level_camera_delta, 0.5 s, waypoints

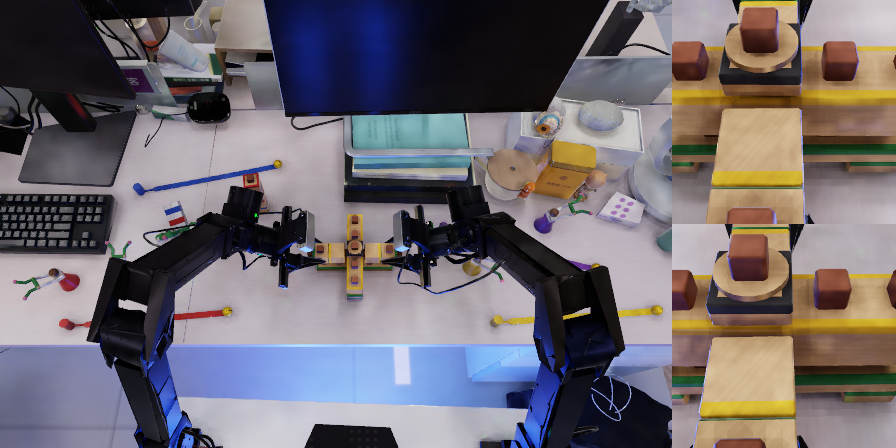R 81 881 350, -86 51 0, 1 0 100, 31. L -56 881 351, 86 51 -1, -1 0 -100, 31. Camera 945, -2 90 43, 100 3 0

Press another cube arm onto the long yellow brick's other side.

R482492492500495506487 L516492492500505496487
